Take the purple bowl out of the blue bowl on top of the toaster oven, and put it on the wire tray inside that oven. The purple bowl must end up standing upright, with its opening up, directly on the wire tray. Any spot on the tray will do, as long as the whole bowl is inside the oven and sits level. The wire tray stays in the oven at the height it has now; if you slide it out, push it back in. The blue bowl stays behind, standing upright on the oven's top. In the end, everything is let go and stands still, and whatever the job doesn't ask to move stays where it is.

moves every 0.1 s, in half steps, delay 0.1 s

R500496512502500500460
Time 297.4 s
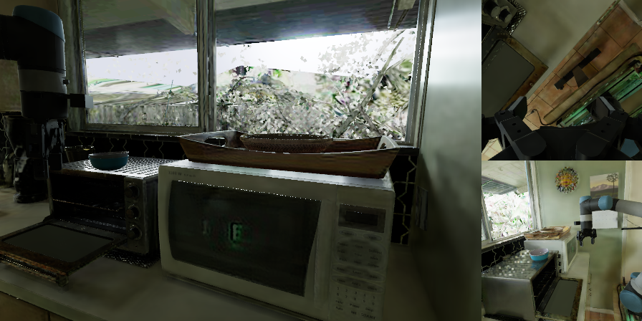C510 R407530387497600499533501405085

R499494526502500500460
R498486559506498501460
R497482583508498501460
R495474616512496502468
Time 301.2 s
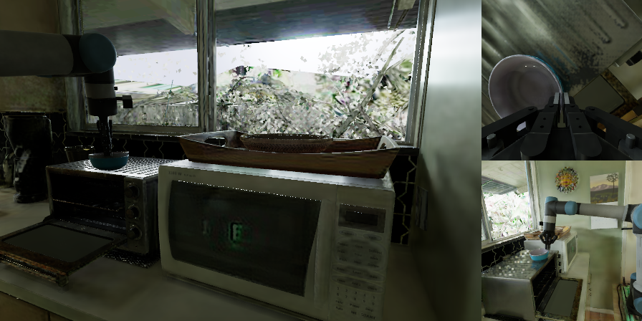C510 R405527453496598518538518409004

hold
hold
R500486500
R500474500
R498452500
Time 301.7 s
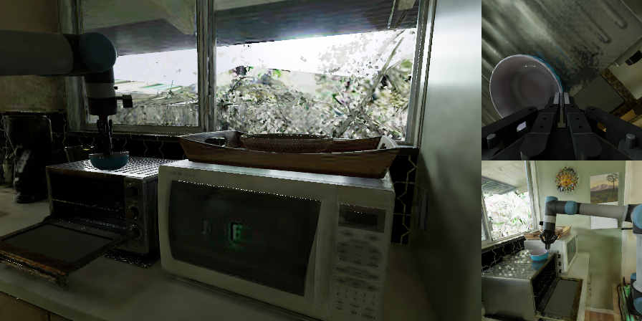C510 R405526453496598518538518409004

R498440500
R479436479506516499497
R460444457510532501497
R435466422516554502497
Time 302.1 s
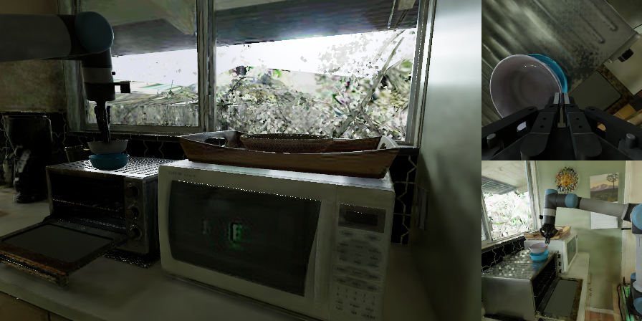C510 R404516451497598520533519408004

R425480407519564504497
R417494394521572503497
R417494396523572503497
R423524405520566501497
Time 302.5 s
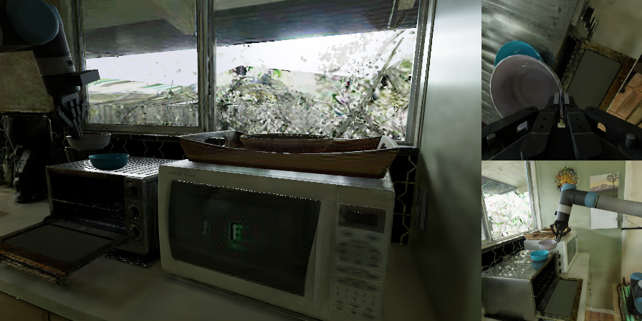C510 R391513435505595530495530405004

R430550415518558502497
R455592450510534501497
R476612475506516501497
R494630499
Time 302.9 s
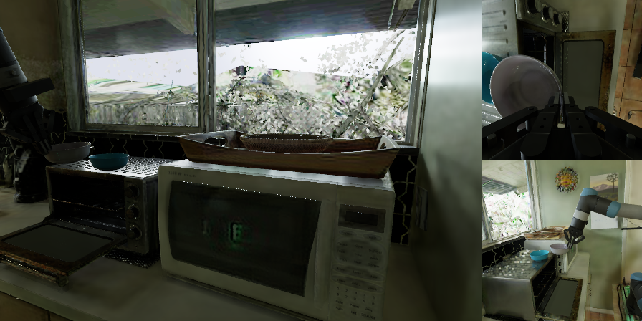C510 R381524422515592536465539414004

R494630501
R496618503
R496606503
R496574501
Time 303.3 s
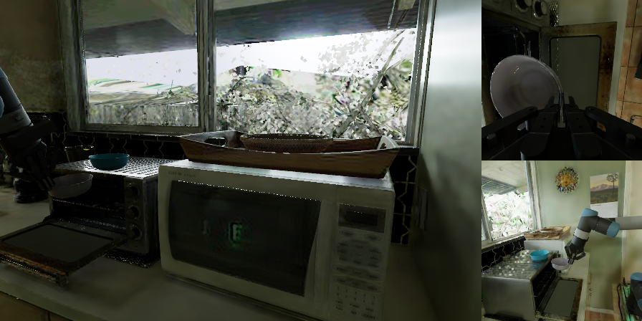C510 R381546422515592536465539415003

R496554501
R496522501
R498512500
hold
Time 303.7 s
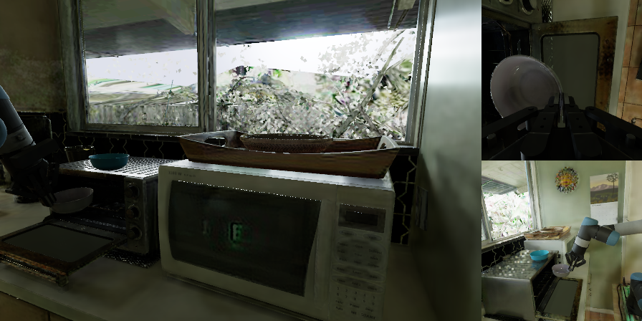C510 R381555422515592536465539415003

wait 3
R504500512
R507500523
R517502548
R525502565
R531502579
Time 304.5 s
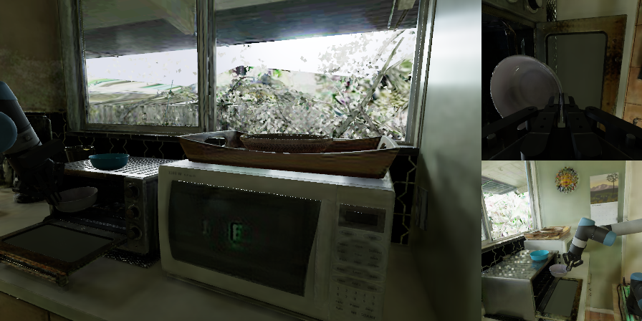C510 R383556427515592536465539415003

R533502580
R528502571
R522502560
R516502544
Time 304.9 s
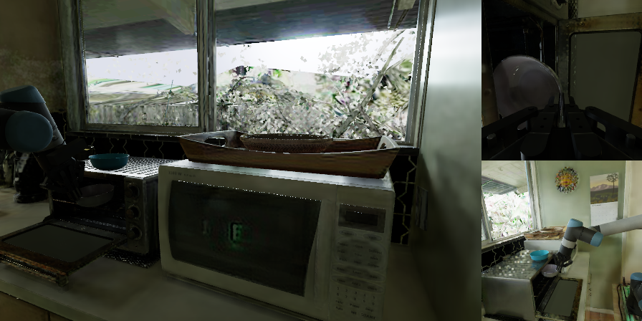C510 R388556441515592536465539415003

R513504537
R509508523
R504510514
R501506506500498500514
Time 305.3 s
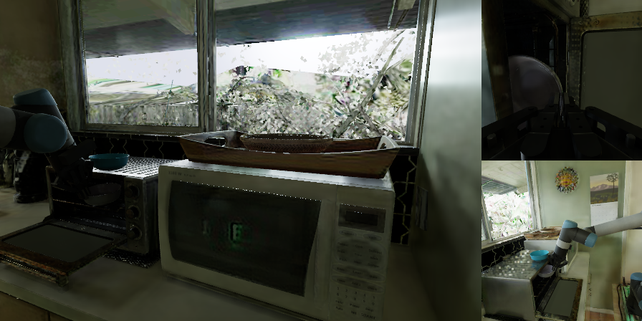C510 R390558446515592536465539415003

R500504502500498500514
R500504500500498500514
hold
hold
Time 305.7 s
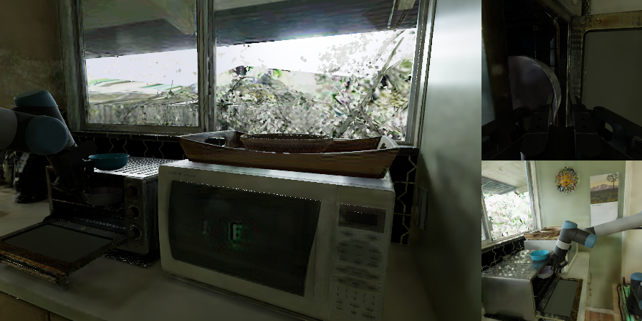C510 R390558447515592537466539415017

hold
R500500502506500497500
R502498502513500494500
R503496504525500491500
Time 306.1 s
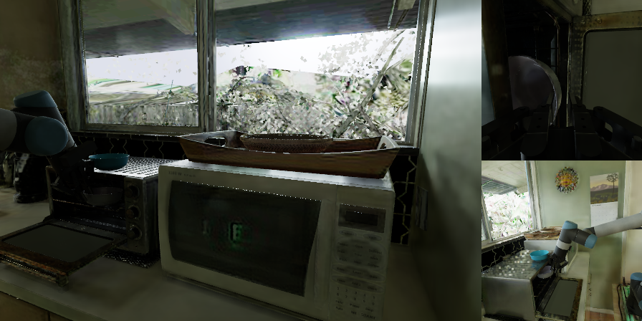C510 R390558447515591538466541415017

R503494504533500488500
R503494506538500485500
R505494505538502485500
R505494507538502485500
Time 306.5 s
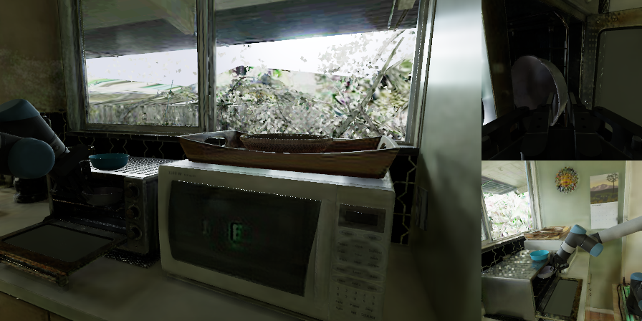C510 R391558448522580555470559425017

R505496507538500485500
R505498509538500485500
R506502511536500485500
R506502515534500485500
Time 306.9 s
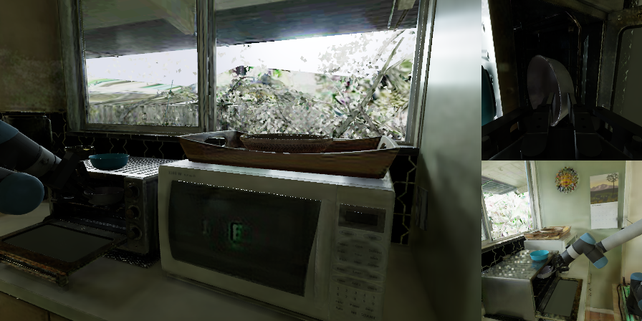C510 R392557450529562572477578442017

R506504517534500485500
R509504521533500488500
R511506523531500488500
R512504527529500488500
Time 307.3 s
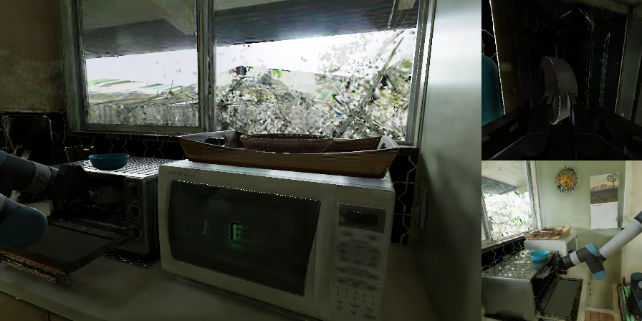C510 R393557453534543584484590460017

R512506527527500488500
R509504525523500491500
R507504523519500493500
R504500514512500496500
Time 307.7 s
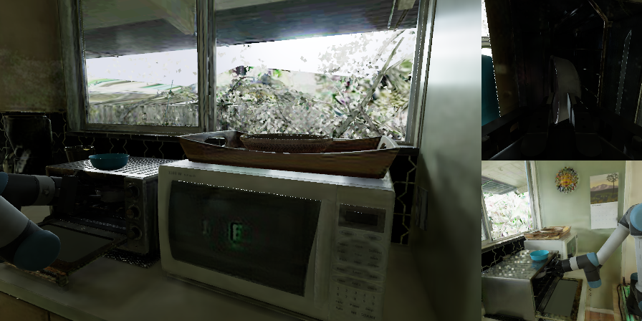C510 R395558458536526589490596475017

R503500508
R500498500
hold
R494496487
R488494471
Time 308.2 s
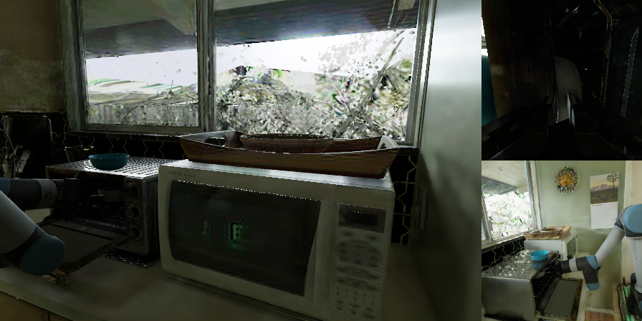C510 R395558459536523590491597479017

R476488439500500500540
R467484418500500500540
R460472400498500500540
R460468398496500501540
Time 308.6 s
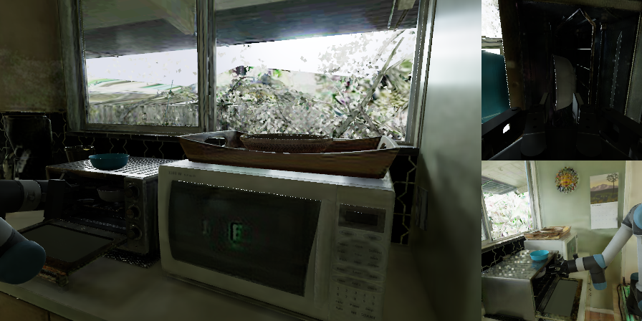C510 R391557448536524590491597478036

R469470419496500501540
R478478442498500500531
R491488475498500500519
R496494488500500500508
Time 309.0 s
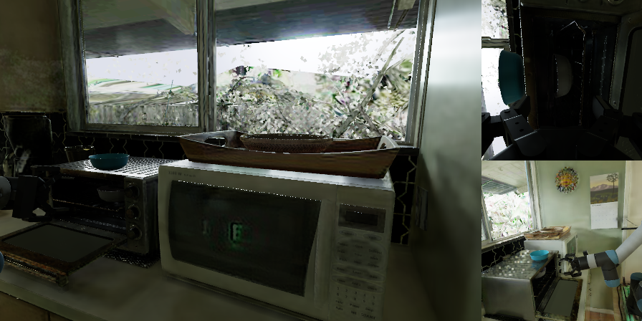C510 R386552435536526590491597476081

hold
hold
hold
hold
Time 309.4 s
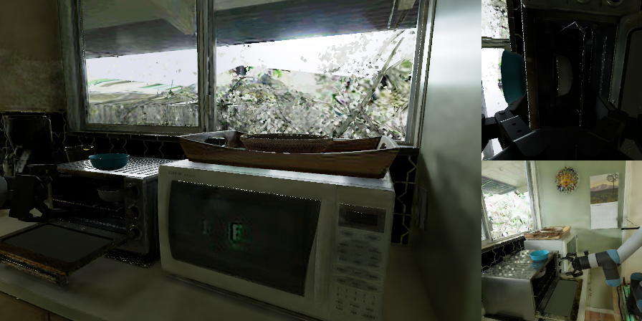C510 R385552434536526590491597476085

hold
hold
hold
hold
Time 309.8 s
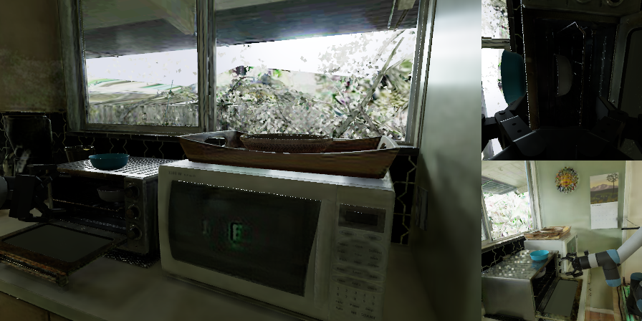C510 R385552434536526590491597476085

hold
hold
hold
hold
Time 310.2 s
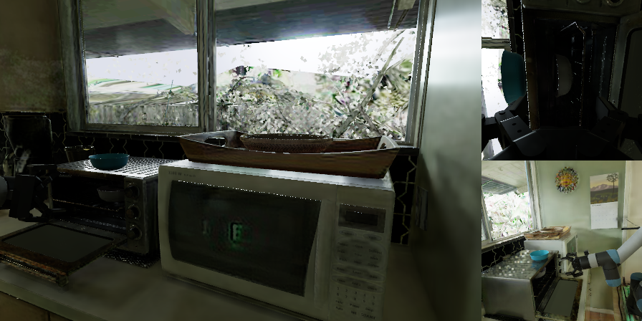C510 R385552434536526590491597476085

hold
hold
hold
hold
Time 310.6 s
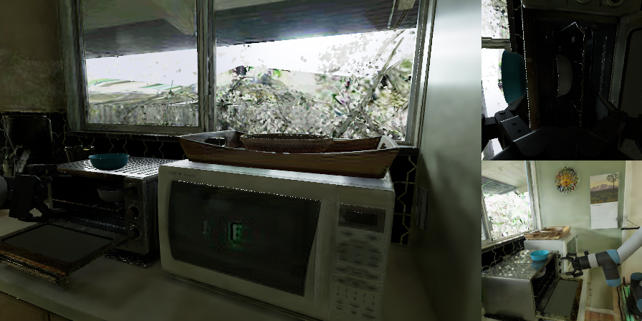C510 R385552434536526590491597476085

done
